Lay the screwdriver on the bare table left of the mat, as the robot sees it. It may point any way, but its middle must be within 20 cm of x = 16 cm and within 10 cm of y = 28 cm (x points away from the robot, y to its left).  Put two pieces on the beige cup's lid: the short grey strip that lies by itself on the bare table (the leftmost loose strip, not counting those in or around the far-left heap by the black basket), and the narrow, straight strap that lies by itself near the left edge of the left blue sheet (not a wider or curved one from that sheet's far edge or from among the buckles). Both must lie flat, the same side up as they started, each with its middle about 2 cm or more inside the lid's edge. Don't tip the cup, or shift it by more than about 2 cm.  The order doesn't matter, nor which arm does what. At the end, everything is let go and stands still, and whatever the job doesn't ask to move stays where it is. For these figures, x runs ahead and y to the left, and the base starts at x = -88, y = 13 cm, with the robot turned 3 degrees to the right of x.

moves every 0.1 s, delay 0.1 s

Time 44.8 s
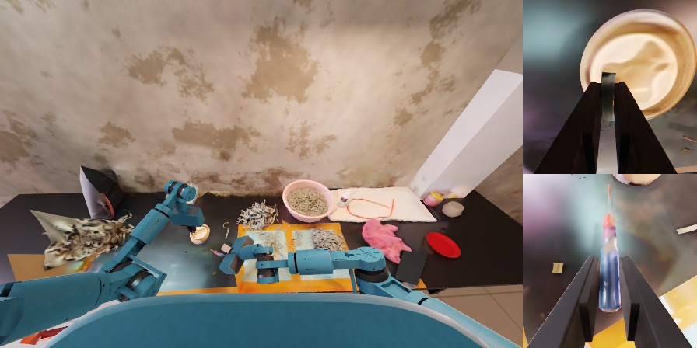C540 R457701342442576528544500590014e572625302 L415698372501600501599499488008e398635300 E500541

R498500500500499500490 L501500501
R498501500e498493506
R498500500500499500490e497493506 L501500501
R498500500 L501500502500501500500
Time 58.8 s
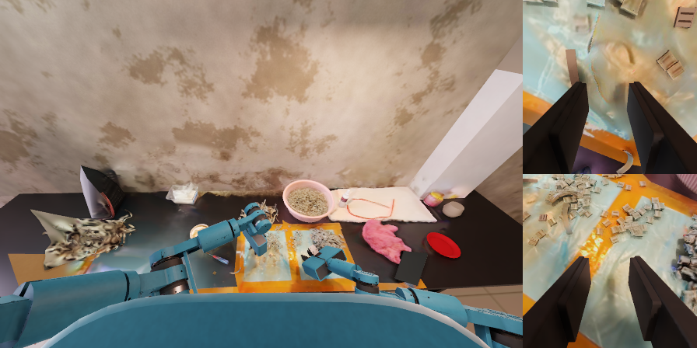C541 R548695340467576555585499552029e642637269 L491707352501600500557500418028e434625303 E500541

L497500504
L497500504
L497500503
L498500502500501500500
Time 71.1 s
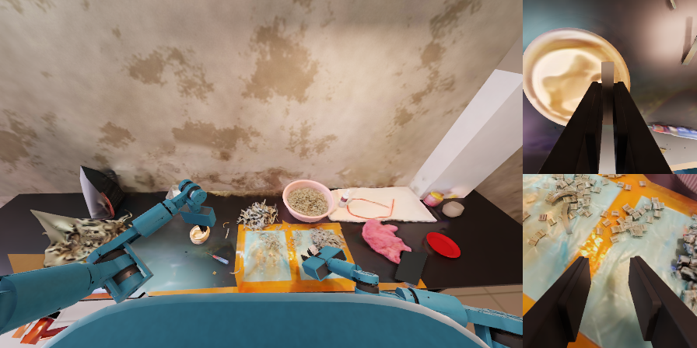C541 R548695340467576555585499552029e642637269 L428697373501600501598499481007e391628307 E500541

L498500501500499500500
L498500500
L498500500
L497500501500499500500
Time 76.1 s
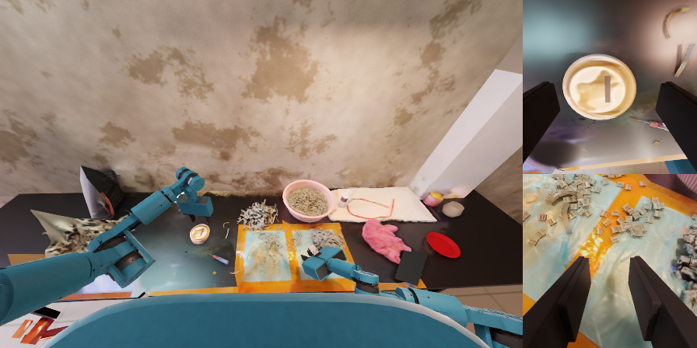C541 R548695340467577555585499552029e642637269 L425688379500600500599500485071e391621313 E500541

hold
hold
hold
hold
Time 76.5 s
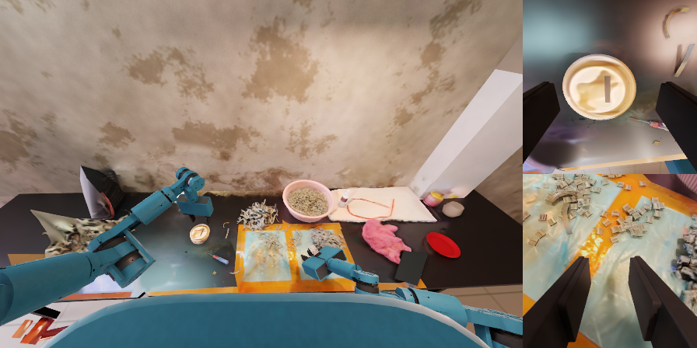C541 R548695340467576555585499552029e642637269 L425688379500600500599500485071e392621313 E500541

hold
hold
hold
hold
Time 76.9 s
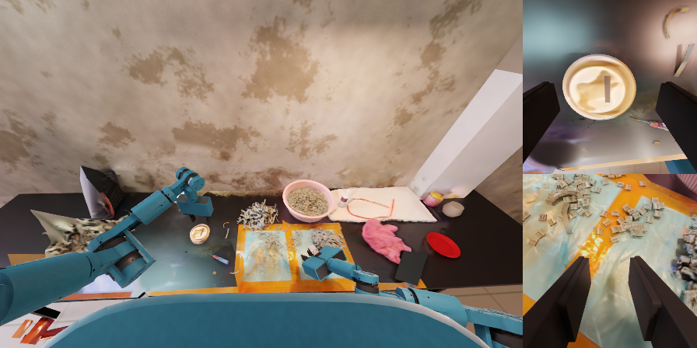C541 R548695340467577555585499552029e642637269 L425688379500600500599500485071e392621313 E500541

hold
hold
hold
hold
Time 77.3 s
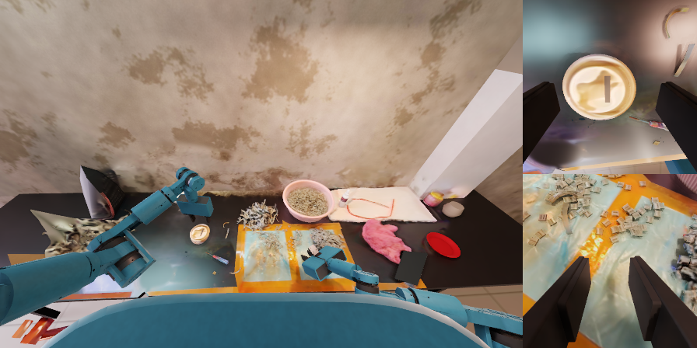C541 R548695340467576555585499552029e642637269 L425688379500600500599500485071e392621313 E500541

done
